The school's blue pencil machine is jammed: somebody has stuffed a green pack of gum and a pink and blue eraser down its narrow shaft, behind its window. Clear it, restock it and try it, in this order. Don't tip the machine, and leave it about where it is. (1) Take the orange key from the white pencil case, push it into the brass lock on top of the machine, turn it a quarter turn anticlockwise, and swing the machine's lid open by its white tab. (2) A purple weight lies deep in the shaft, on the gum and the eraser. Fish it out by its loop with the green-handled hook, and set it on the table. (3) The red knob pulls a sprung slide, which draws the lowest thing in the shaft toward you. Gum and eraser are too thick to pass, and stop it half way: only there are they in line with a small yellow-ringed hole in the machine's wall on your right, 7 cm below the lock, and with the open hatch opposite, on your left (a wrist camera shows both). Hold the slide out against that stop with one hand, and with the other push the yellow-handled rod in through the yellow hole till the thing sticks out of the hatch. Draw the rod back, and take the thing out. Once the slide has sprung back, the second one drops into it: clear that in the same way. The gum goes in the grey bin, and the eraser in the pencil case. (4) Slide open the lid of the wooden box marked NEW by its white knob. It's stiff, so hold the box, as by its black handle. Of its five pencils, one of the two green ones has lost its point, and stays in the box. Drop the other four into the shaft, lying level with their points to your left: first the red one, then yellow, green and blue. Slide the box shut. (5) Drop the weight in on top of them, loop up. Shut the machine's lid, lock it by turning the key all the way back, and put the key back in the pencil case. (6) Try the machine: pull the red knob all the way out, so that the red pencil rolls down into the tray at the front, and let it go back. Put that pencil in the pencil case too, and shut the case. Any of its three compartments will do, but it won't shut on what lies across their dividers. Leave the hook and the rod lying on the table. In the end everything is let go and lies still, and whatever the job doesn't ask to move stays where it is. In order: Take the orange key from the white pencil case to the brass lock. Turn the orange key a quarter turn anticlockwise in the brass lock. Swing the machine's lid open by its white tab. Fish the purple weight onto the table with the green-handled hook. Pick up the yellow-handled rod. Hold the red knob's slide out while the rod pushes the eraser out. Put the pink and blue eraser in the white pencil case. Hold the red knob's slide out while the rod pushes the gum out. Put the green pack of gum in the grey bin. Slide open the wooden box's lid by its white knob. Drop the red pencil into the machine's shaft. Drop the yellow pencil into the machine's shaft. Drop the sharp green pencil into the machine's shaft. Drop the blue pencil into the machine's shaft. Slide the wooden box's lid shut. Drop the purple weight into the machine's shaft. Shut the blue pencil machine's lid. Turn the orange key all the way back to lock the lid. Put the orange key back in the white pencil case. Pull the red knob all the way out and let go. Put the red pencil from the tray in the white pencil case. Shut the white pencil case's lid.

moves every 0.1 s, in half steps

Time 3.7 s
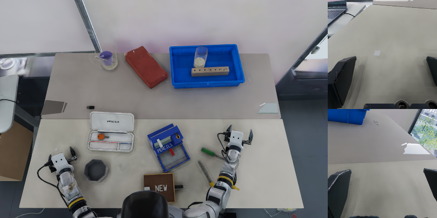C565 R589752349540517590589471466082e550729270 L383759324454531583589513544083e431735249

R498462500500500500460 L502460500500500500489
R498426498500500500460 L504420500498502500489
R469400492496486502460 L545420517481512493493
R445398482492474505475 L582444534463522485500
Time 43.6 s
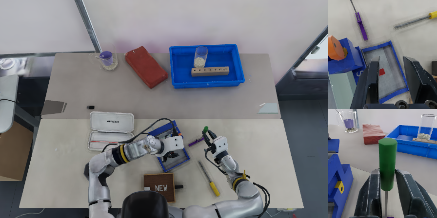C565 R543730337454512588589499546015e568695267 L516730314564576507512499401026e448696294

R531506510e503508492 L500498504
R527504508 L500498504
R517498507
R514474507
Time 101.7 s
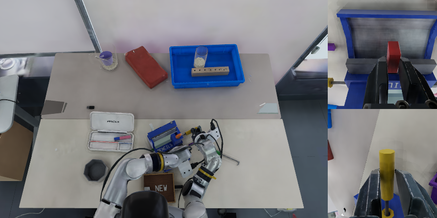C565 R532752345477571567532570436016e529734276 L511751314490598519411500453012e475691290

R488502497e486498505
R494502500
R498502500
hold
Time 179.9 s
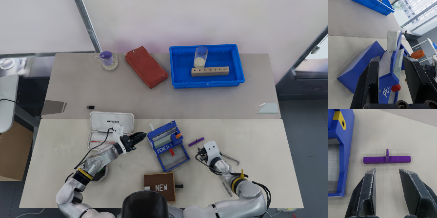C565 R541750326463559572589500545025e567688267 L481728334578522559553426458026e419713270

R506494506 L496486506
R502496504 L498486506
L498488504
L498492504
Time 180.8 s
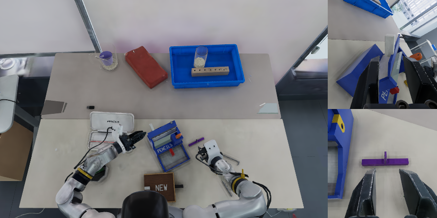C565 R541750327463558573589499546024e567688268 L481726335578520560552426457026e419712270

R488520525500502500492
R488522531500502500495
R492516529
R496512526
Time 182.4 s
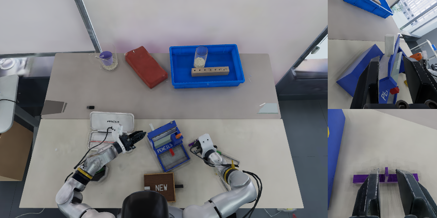C565 R537757335464558573589499545018e563695276 L481726335578520560552426457026e419712270

hold
hold
hold
R498498502500502500483
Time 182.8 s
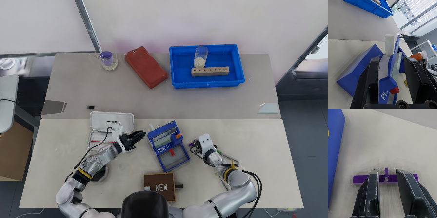C565 R537757335464558573589499545012e563695276 L481726335578520560552426457026e419712270

R498498502500500500483
R498500500500500500494
hold
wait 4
R500470500
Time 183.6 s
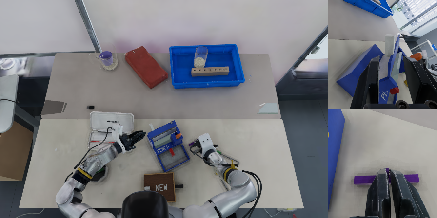C565 R537756336464558573589499545003e564694276 L481726335578520560552426457026e419712270

R500440500502500502498
R498408504508500505498
R489396507513500509498
R483380513521498512498
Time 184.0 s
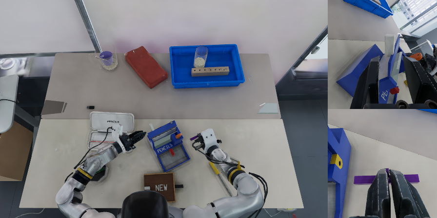C565 R537739338463551578590499543003e566686270 L481726335578520560552426457026e419712270

R479374516523496514498
R465380513521496512498
R451388508519498511498
R430428499510498507498
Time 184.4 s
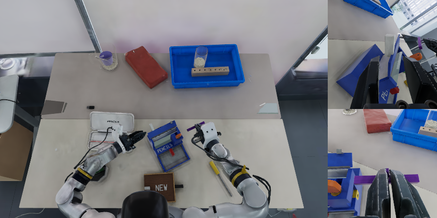C565 R531718340459537583589498545003e567681265 L481726335578520560552426457026e419712270

R425462490
R427486486
R423490486
R421490486498498500498
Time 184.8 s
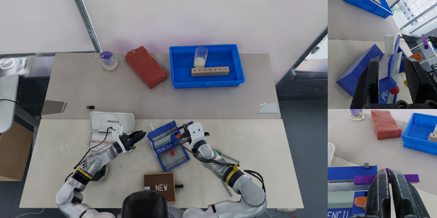C565 R518715338459537583589499545003e565681269 L481726335578520560552426457026e419712270

R425492486
R427498486494500498498e483512543
R431504487492500497498e478514547
R443502490492500495498
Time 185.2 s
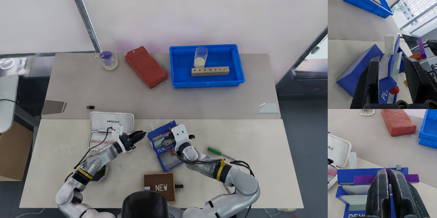C565 R505717335458542581589500546003e562682276 L481726335578520560552426457026e419712270

R464506497492500493498
R480524498487502491498
R492530501485502491498
R498518504490502495498
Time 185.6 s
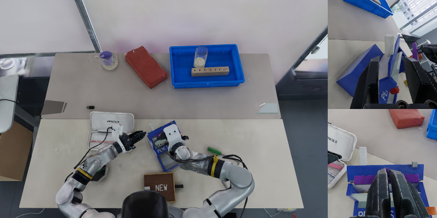C565 R501720334460550577589499547003e559682281 L481726335578520560552426457026e419712270

R502516504492502495498
R500516504492500495498
R500518504490500493498
R502516504492502495498e497514508
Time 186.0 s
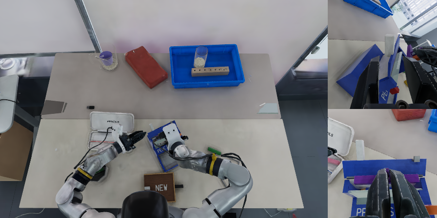C565 R501724335462555574589499546003e558683282 L481726335578520560552426457026e419712270

R500516504492500495498e497516508
R496508506494500498498
R495500508
R498498504
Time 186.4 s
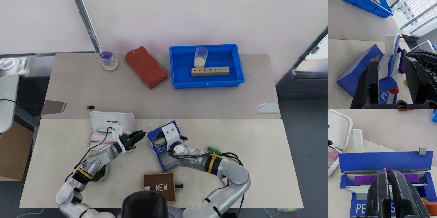C565 R500727334463559571589500546003e558686283 L481726335578520560552426457026e419712270

R500490506
R500492504
R500494504
R500494504
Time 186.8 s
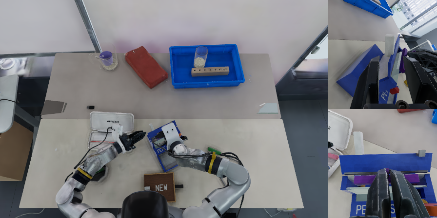C565 R500727335463559572589500546003e558686283 L481726335578520560552426457026e419712270

R500496504
hold
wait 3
R500506498
R500512498
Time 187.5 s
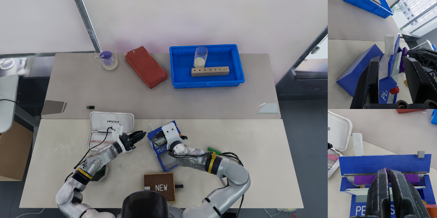C565 R500727335463559572589500546003e557687284 L481726335578520560552426457026e419712270

R500512498
R498512500
R500516500
R500514500
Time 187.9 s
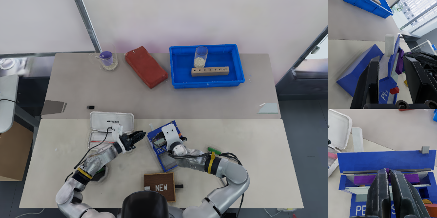C565 R500729335463559572589501546003e557688284 L481726335578520560552426457026e419712270

R502514502
R502514500
R502514500e502520500
R502508500e502518498
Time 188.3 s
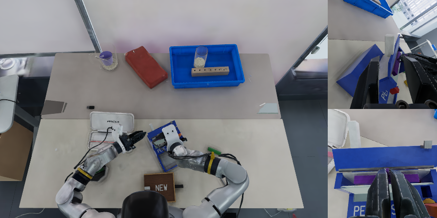C565 R500731335463559572589501545003e557690284 L481726335578520560552426457026e419712270

hold
hold
hold
hold
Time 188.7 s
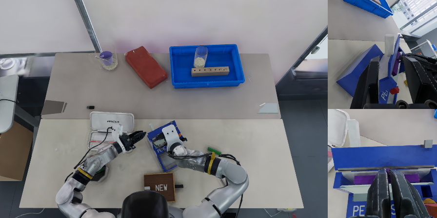C565 R500732335463559572589500546003e558691284 L481726335578520560552426457026e419712270

hold
hold
R500498500500500498514
R500498500500500498512
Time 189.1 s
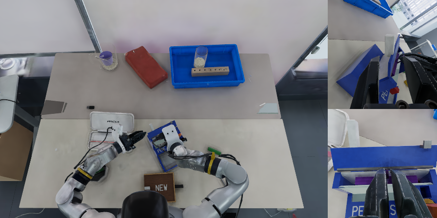C565 R501732335463559572589499546009e558691284 L481726335578520560552426457026e419712270

R498500500500500500509
hold
hold
hold
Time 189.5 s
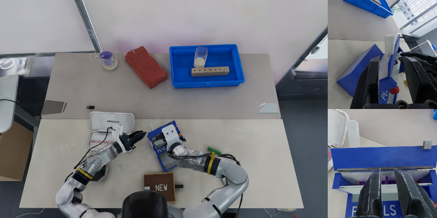C565 R500731335463559572589499546014e558690284 L481726335578520560552426457026e419712270

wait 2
R505474492
R509450483
R518444475495480488500
R520458473490458477500
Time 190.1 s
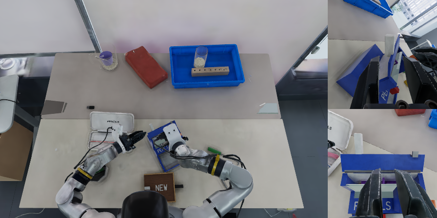C565 R502723333460559570586496552014e560686281 L481726335578520560552426457026e419712270

R528476478485440465500
R535492485483436459500
R541498489485434457500
R545498491485434455500
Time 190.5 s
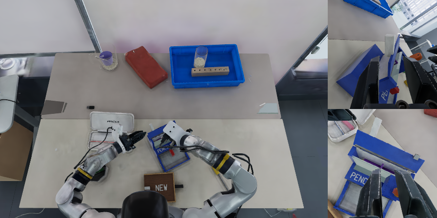C565 R505719329450573546555486582014e559680279 L481726335578520560552426457026e419712270

R547496492487434455500
R549498492488434453500
R550498496487436455500e483496519
R546496496487434455500e478500524
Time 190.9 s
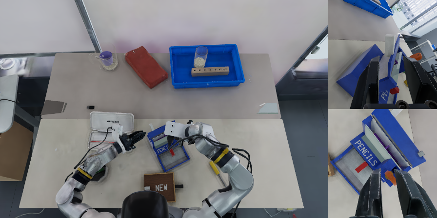C565 R511718327456588518512485598014e556677282 L481726335578520560552426457026e419712270

R538500507489434457500
R529502518491432457500
R520510526491432457500
R520512532489434457500
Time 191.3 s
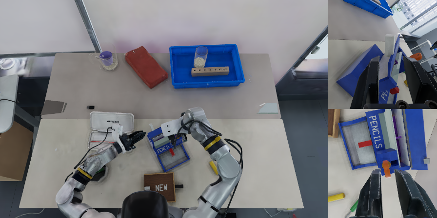C565 R513719329475597497466495594014e548678289 L481726335578520560552426457026e419712270

R518506523494460471500
R517502513499482486500
R520500504
R510498503
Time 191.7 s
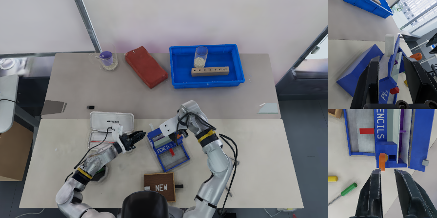C565 R514720331485599493452499588014e542678293 L481726335578520560552426457026e419712270

R508498503
R506498502
hold
hold
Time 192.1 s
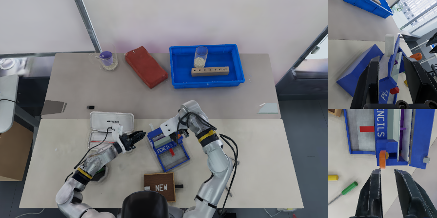C565 R515720331485599493453499588014e542678293 L481726335578520560552426457026e419712270

hold
hold
R498518498498504500510 L513504511
R498534498498506500510 L523506520
R496542496498506500506 L526512522
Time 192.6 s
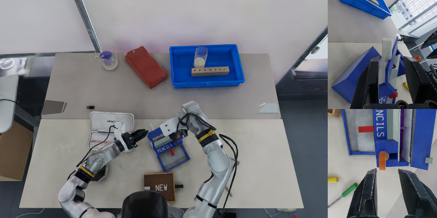C565 R515722331485599493456500590023e542679293 L483726337578519559551426456026e421714272

R498538496500506500500 L521514518e529528516
R498532496 L519512515e529530512
R498528496 L513508515
R500526496498502500500e496494500 L505506516
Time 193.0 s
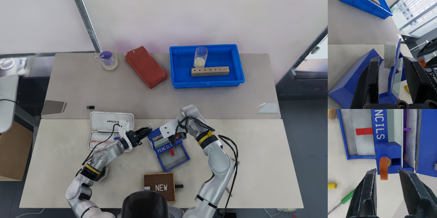C565 R515727331485599494458499591024e543680293 L487727339578520559552426457026e425717274

R500518498e494490500 L507504509
R498518496 L511504509e522518506
R496520496 L514506507e526522506
R496520498 L515504509
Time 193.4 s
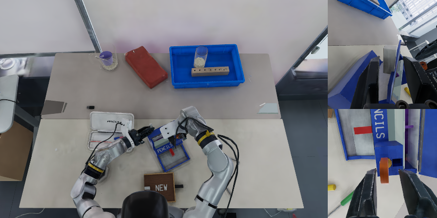C565 R515730331485599494459499591024e543679293 L489728341578519559551426457026e428720275

R496516496 L503506508
R498510496 L504506502
R496506496 L504502500
R496506496 L506500498
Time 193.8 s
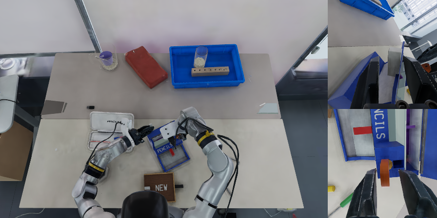C565 R515731331485599494459499591024e543679293 L488728342577520560552426458026e429720276

R498506496 L506500498
R498506496 L506498498
R498504498 L504500498
hold
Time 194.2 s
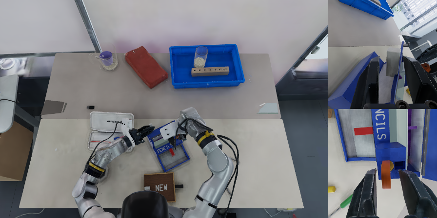C565 R515731331485599493459500591024e543680293 L489728342578520560552426457026e429720276

hold
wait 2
R498500502500500500495 L502496496508504507495
R498500504500500500495 L504494494515506511495
R498500504500500500492 L507484486542512531493
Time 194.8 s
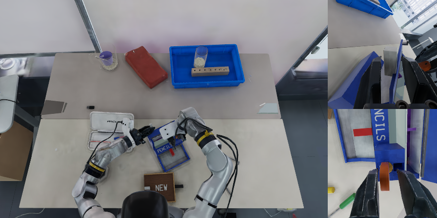C565 R515732331485599493458500591019e542680293 L490728341578521559555432451021e428719276

R500500502502500500492 L509478481563516547495
R500500500500500500492 L514474471576520558500
R500500500500500500494 L519476467580522558500
R500498500500500500495 L519482465580522558500
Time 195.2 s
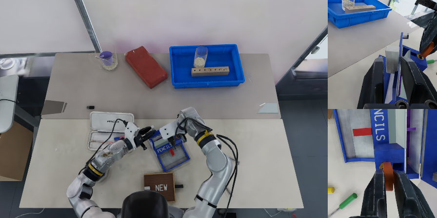C565 R515732331485599493458500591008e542680293 L491725337578521559563478425018e425717275

R500500500500500500495 L521488465580522558500
R500500500500500500495e494488500 L523494462580522558500e491494491
R500500500500500500495e494486500 L521498461580522558500e491496491
R502500500500500498506 L519508461580520558500
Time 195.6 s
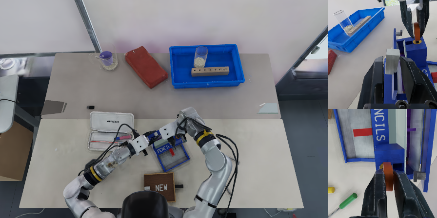C565 R514732331485599493458500591007e541679293 L495724331579521558549536420018e423715274

L517514463580520560500
L514520469578520558500
L514524471574520556500
L512530477570518551500
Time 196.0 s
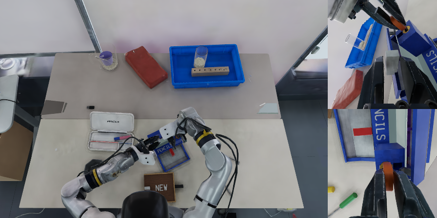C565 R515732331486599493458500591008e541678293 L497727326578521558521580443018e422713274

L510532479566518549500
L505532484559516545500
L501528490555514542500
L498528494545510536500
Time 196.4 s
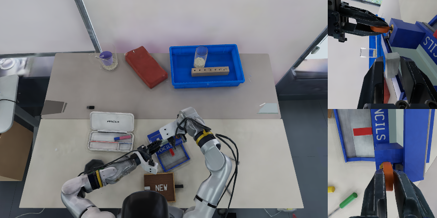C565 R515732331486599493458500591008e541678293 L499731323579521558493596474018e422711275

L496526498542508531500
L496522500532506525500
L496518502526504522500
L496512504515502513500
